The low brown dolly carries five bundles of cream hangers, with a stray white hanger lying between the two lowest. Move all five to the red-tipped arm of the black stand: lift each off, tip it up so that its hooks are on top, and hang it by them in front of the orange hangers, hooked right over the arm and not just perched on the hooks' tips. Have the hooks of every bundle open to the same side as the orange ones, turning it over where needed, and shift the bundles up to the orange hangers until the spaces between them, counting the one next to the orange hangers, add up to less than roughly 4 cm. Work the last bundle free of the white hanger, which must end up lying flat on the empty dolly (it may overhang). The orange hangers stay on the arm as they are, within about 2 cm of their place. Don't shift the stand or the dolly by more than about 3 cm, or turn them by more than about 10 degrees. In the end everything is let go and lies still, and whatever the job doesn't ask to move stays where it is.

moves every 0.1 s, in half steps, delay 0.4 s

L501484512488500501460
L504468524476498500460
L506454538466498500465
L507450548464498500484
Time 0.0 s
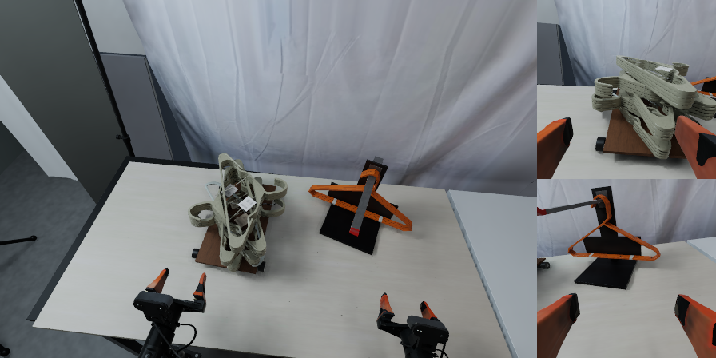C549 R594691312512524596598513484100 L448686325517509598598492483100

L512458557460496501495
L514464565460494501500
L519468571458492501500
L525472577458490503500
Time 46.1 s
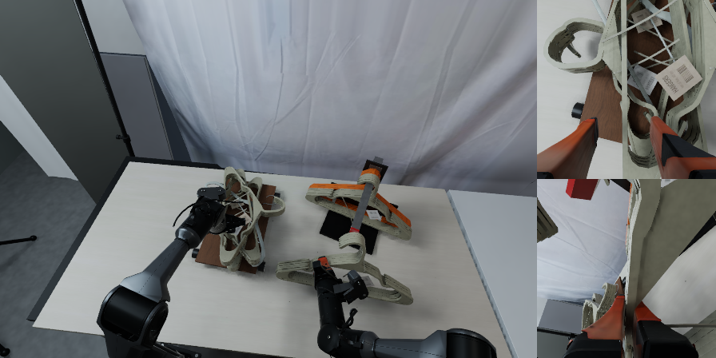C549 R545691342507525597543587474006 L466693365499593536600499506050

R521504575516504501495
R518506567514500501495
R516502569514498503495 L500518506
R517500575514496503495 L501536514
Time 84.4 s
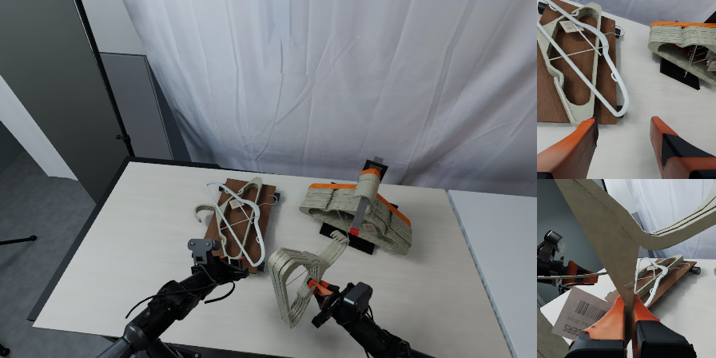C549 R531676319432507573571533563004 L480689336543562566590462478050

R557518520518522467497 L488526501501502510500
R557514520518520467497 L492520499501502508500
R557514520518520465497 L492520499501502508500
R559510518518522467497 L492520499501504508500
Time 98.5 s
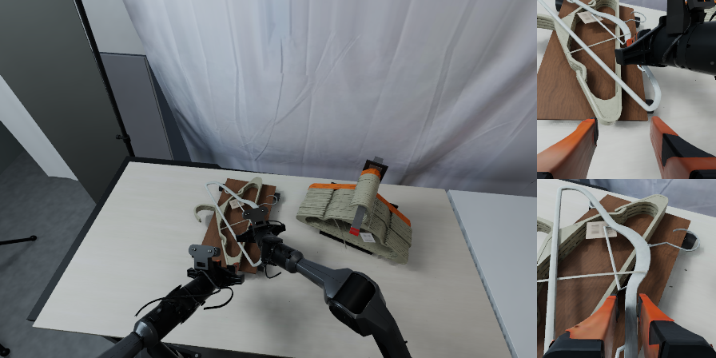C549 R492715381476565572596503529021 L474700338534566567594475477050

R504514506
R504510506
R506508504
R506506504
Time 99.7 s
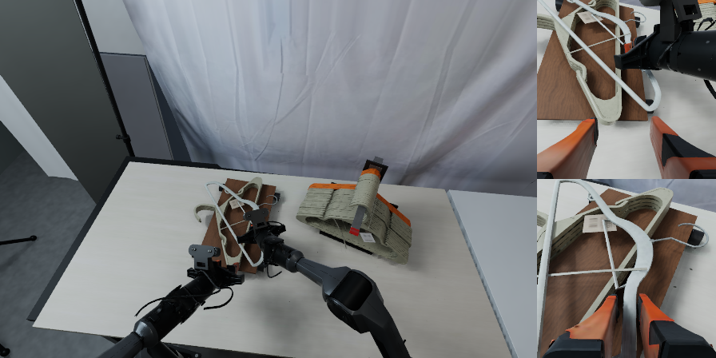C549 R493719383474565572595503532021 L474700338534566567594475477050

R498500500500500500479
R498500500500500500479
R500486500500500502493
R500474498500500500495
R500450498500500500495
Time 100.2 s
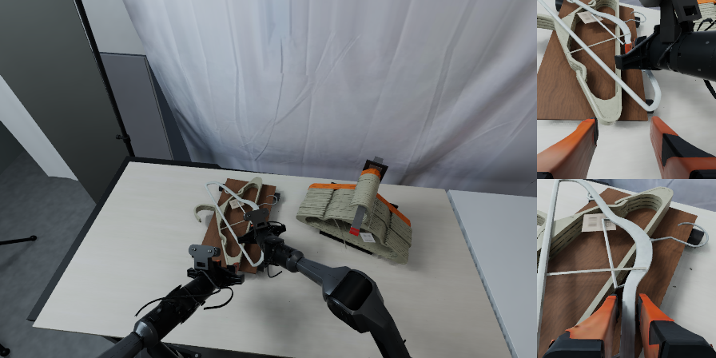C549 R493719383474565572595503532014 L474700338534566567594475477050

R500422500500500502495
R513408511504500504495 L503502516502500504500
R527402522508498505495 L508504532505500508500
R546414533512498507495 L514504555507500512500
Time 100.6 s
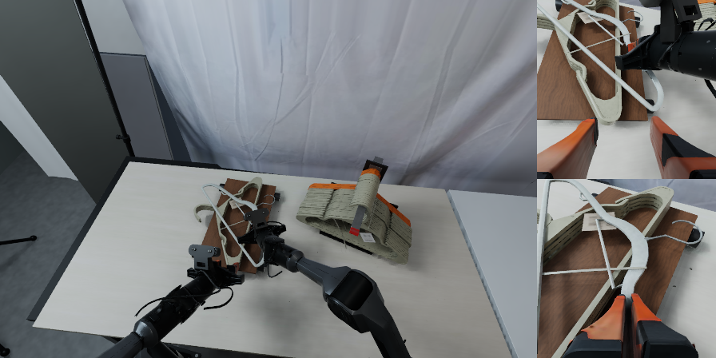C549 R493719382474566571594502533006 L474700338534566567594475477050

R559428540512498507495 L519500573509502513500
R546448529510498505495 L518498561507502510500
R550456529510500503495 L520504563505500512500
R550458527508502503495 L522508567503500514500
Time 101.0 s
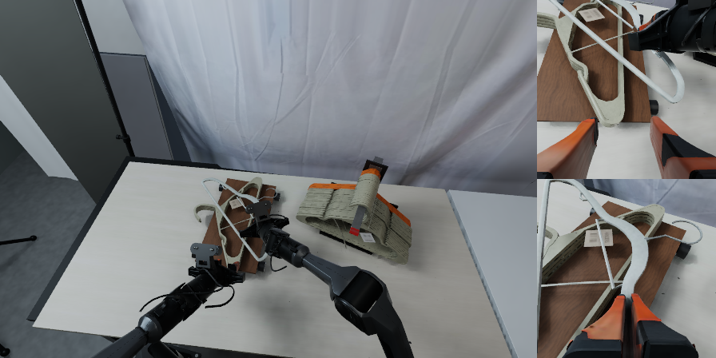C549 R497707385474564572594501533006 L475702342530567568595479478050

R550456527510502503495 L520510569503498516500
R533460520508500503495 L513504545503500512500
R527466516506500504495 L508508536501498510500
R523468513506500502495 L508512532501498510500
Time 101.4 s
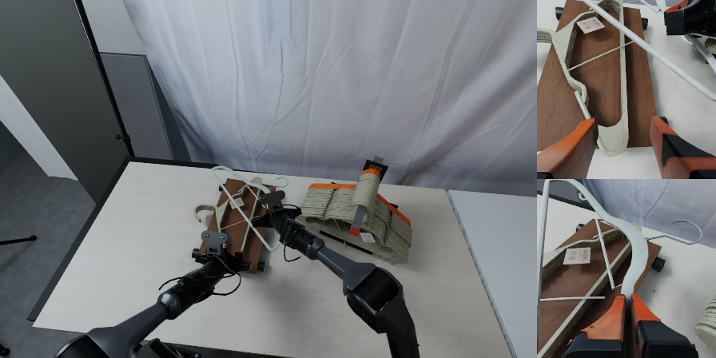C549 R505702390474561574595501532006 L477704351526568568596485478050

R523470511506502504495 L508514532501496510500
R521472511504502504495 L506510528503496510500
R515472509504502504495 L503506522503496510500
R512472507504500504495 L501504520503496508500
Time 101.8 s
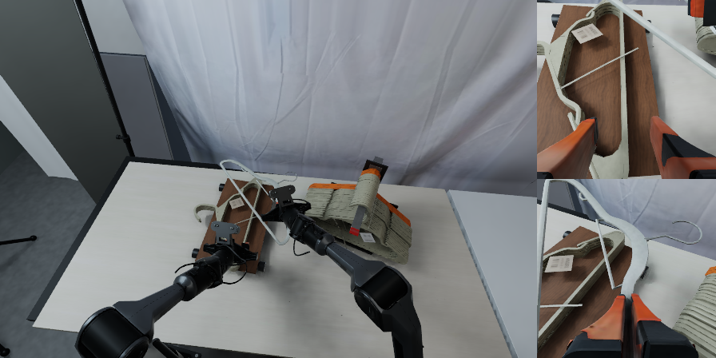C549 R513699394475559576595499531006 L481707360522570568597491478050

R510472507504500506495 L501502520503496508500
R510472505504500506495 L503502520503498508500
R510474505504502506495 L503500518503498508500
R506476504504500504495 L501498514502498506500
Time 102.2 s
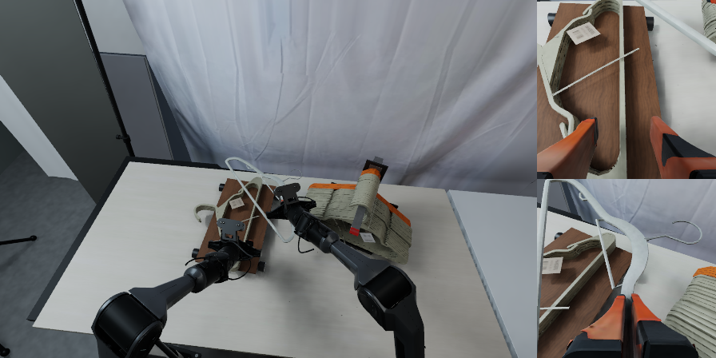C549 R517698395477559577595499530006 L482710363519571568597494478050

R500476502504500506495 L499496510
R498476502 L497494508
R496476500504500504495 L496494506
R496478500 L496492506
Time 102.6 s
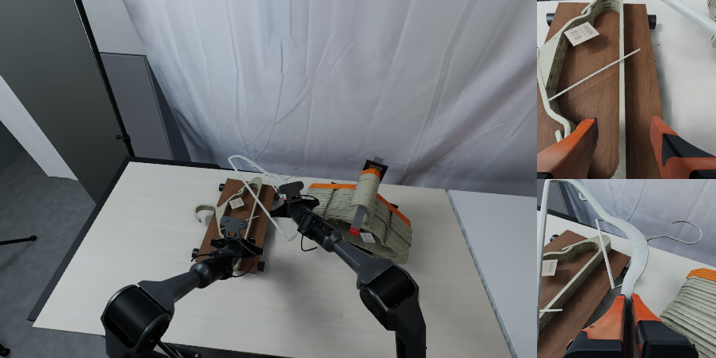C549 R519697397477559578596499529006 L483711365517572567598497479050

R496478500 L496492506
R496480500 L496492506
R496486500 L496494504
R496492500
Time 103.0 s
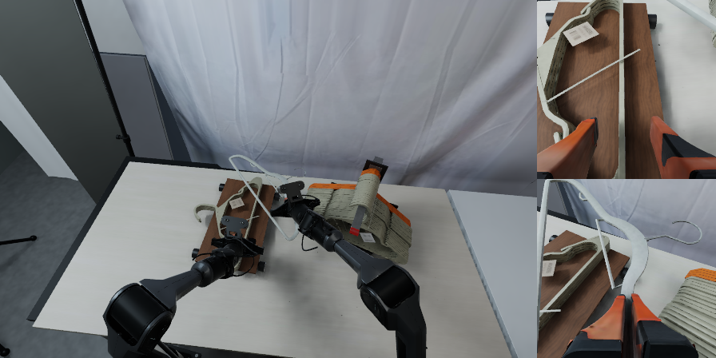C549 R519697397477558578596499529006 L484712365517572567598497479050

R498494500
R498496500
R498496500
hold
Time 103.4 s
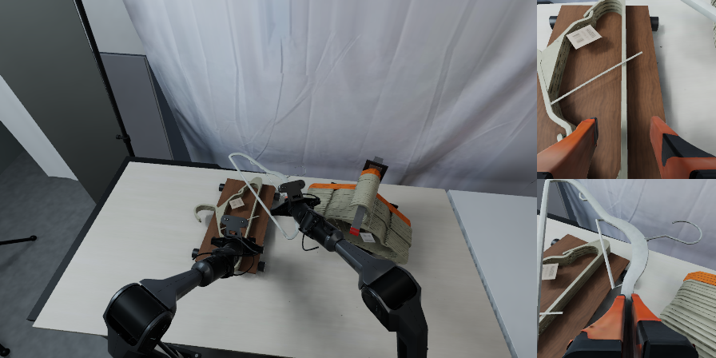C549 R519695397477557579596499529006 L483711366515571568598498480050

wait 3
L503520508
L503538516498500502500
L503548518
L503534512
L505528512496498496500
L503526510
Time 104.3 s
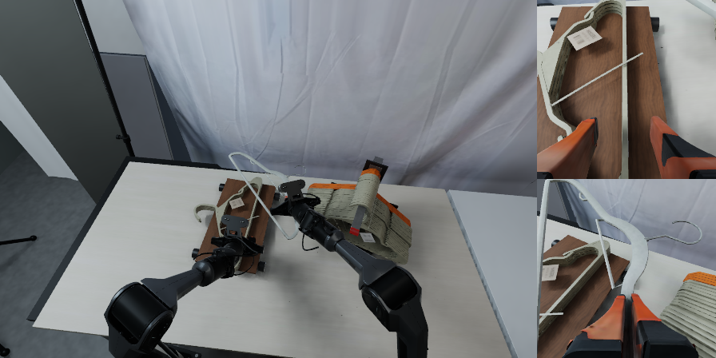C549 R519695397477557579596499529006 L483712367515571569598499480050

L501528510494498498500
L501524508
L501522508
L500516504
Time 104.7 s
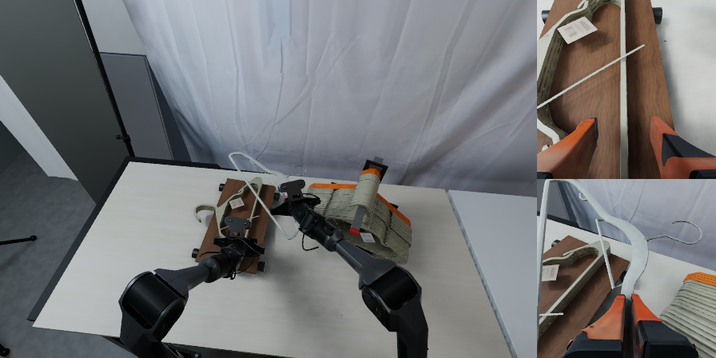C549 R519695397477557579596499529006 L484718369514572568598500479050

L500516504
L500516504496500498500
L498518506494498498500
L498514504
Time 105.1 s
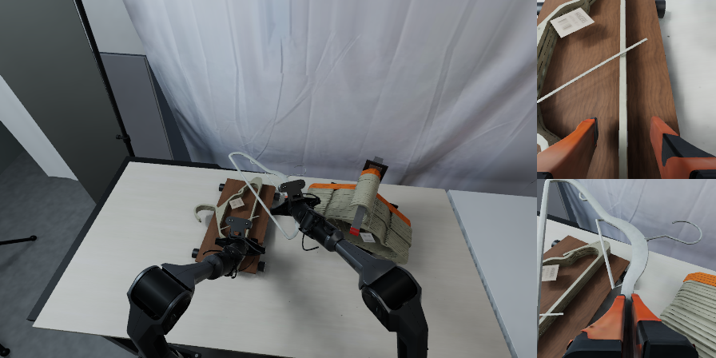C549 R519695397477557579596499529006 L484721371514573567598501479050

L498510500
L498508498
L498506498
L496506498
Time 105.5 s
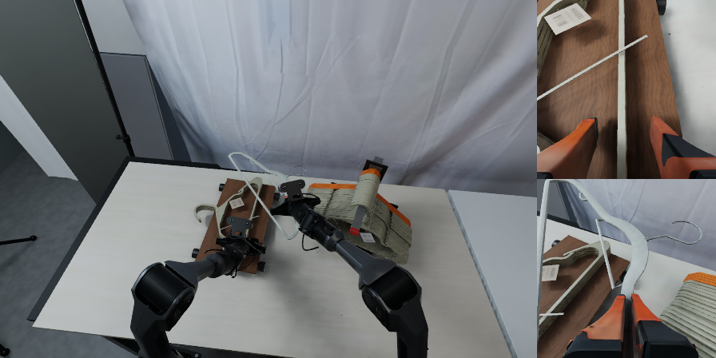C549 R519695397477557579596499529006 L485723372514574566598500479050

L498506498
L498506498
L498504498
hold
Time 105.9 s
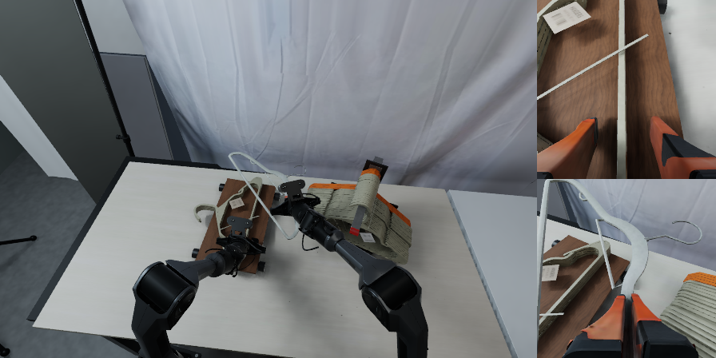C549 R519695397477557579596499529006 L485723372514574566598500479050

hold
hold
hold
L500500500500500500460
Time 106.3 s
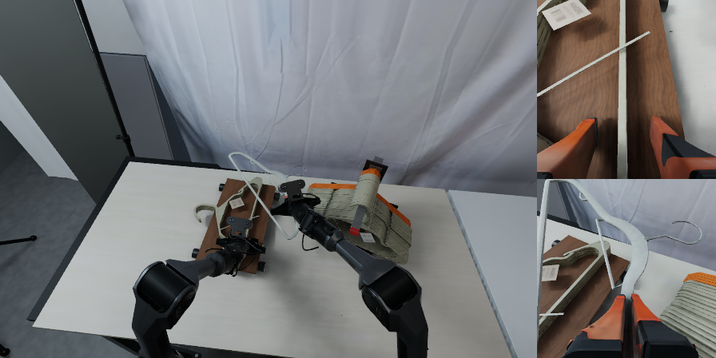C549 R519695397477557579596499529006 L484724372514575565598499480050

L500502500500500500460
R501502510500502502495 L500492500500500500465
R501504520502504502495 L500482498500500500484
R500512528502506502495 L500466500
R498530532500510500495 L500452500
R490542527496512498495 L494436496504502502500
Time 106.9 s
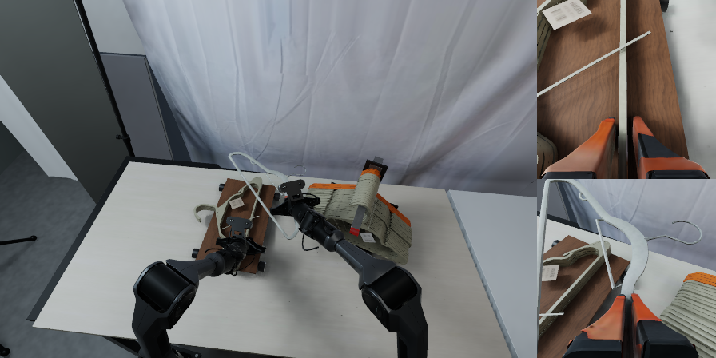C549 R519694397476557579596499529006 L484724372514575565598499480005

R483548517494514498495 L486422493506504502496
R474548500492516499495 L461424484511504509496
R463546486492516499495 L442436474511502515496
R463544480492514499495 L432454466509502517496
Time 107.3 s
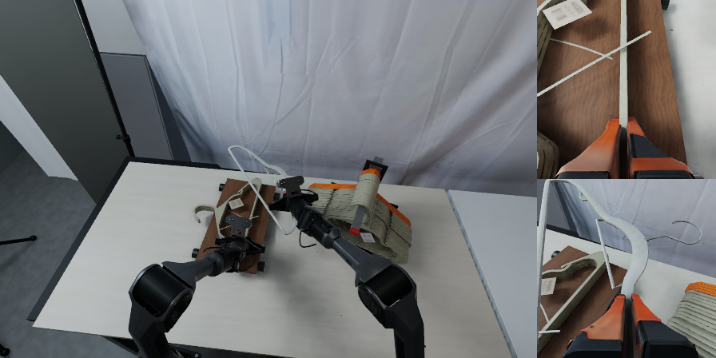C549 R518694402478553582597501526006 L484721370514577563598498481005

R460544472492516497495 L425470461505502522496
R458546465492516497495 L421478461505502522496
R457548459490518497495 L421482461508502524496
R474542470492514497495 L442484472507502518496
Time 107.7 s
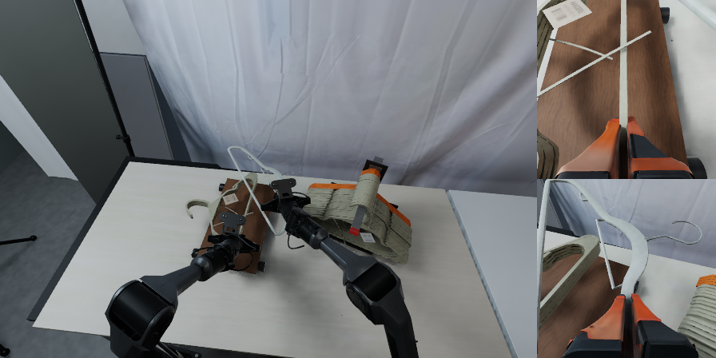C549 R511698401483555582598502519006 L476711366510575566598505480005

R472542466492514497495 L444482477509504519496
R465546458490514497495 L443478480511504519496
R461548450490516495495 L432478476512506523496
R473544458490514495495 L447480483509504519496
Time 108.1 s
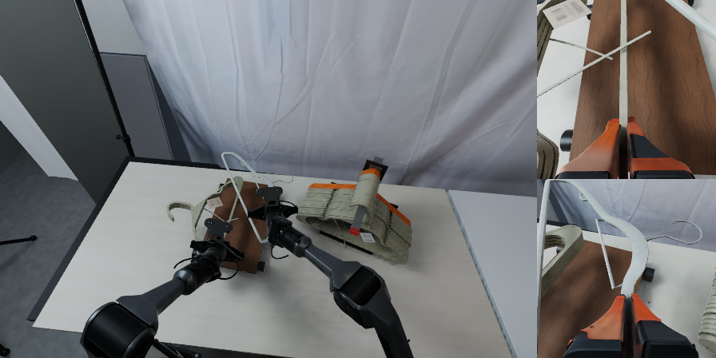C549 R501703394487558581599503513006 L464710359501575566597516482005

R473554456488512497495 L451476487511504521496
R471566454488512495495 L453468493514506523496
R471576452486514493495 L452460497518508525496
R488574463485512491495 L466462502515508517496
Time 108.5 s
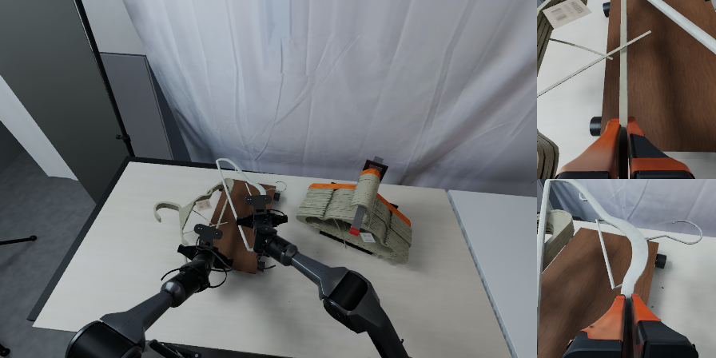C549 R494706387491559580600503508006 L455709355495573568595524481005

R502586474487508489495 L479448515519510519496
R513592485489506489495 L489438523521512521496
R518584493491506489495 L496438524519512519496
R520574493493504486495 L506438528519510515496
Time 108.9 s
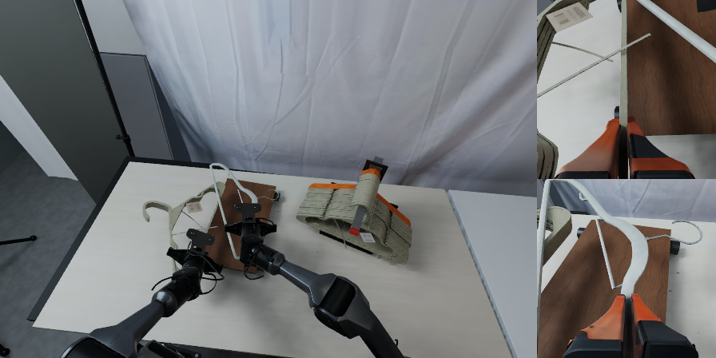C549 R486709381493561579600507504006 L447708352488570571592535481005

R520570493493502484495 L516438531519510509496
R520566493493500484495 L522436533520512507496
R520562493491498485495 L524440533518512505496
R517560491491498485495 L526444528518512505496
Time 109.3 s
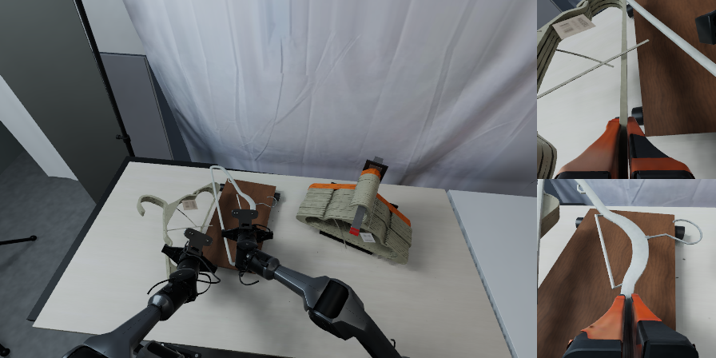C549 R486714380494562579600509501006 L444705353484566573588544479005

R513558491493498484495 L526446528516512505496
R511556491493498484495 L526448528516512505496
R513556491493498486495 L526448528516512505496
R511550491493496486495 L526454524514512503496
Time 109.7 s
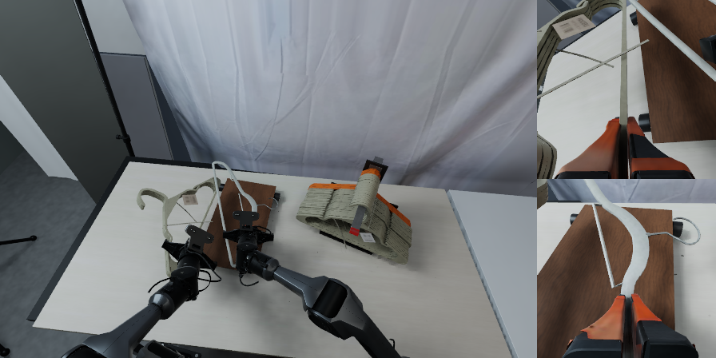C549 R487716381495562578600508500006 L445701355483563576585548479005

R511546491495496486495 L523460521512510501496
R509544491495496486496 L521464517510510501496
R509542491495496486496 L521466517510510501496
R507536492495496488496 L521466517510508501496
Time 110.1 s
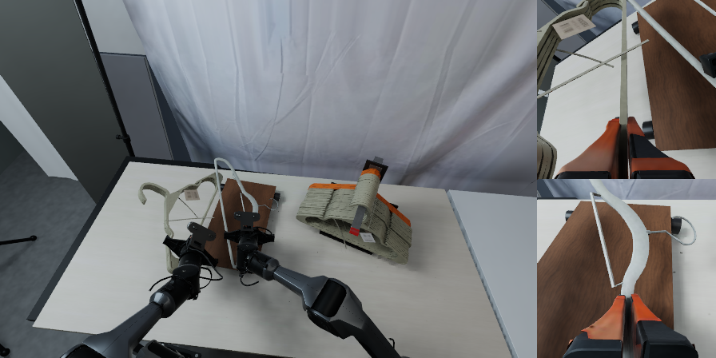C549 R487718381496563578600508498005 L446698357483560578584550479005

R508534494495496488496 L519466515510508501496
R508532494495496488496 L517472513510508501496
R506526494495498490496 L513480509508506501496
R504518496 L508488503
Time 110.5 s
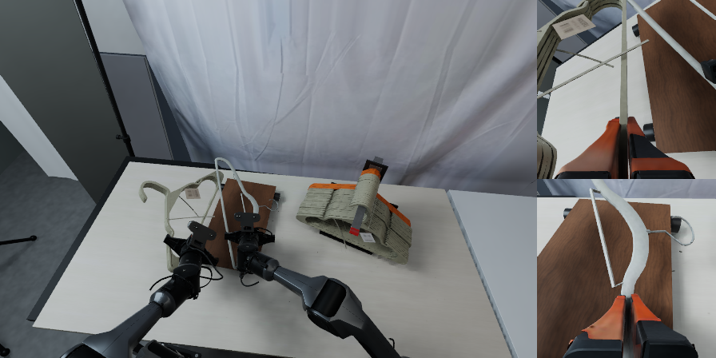C549 R488719381497563578600507499005 L446697358483560579584551479005

R502516496 L506490502
R502516496 L504492502
R500518496 L502494502
R500518496 L502496500
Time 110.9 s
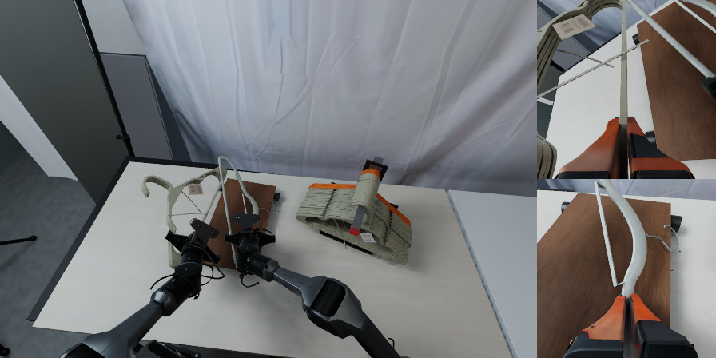C549 R488720381498563578600503501005 L448695359485557581582553479005

R500518496
R500518496
R500518496
R500518496
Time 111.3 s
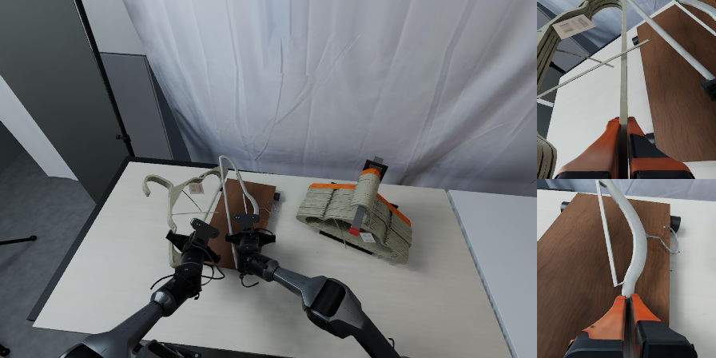C549 R489720381498563578600502500005 L448694359485556581582553478005

R500518496
R500518496 L482506501500494498496
R500518496 L464512504500488498496
R500518496 L444514504498480500496
R500518496 L434516498496476500496
R500518496 L432522494494476502496
R498516496 L441524492494478502496
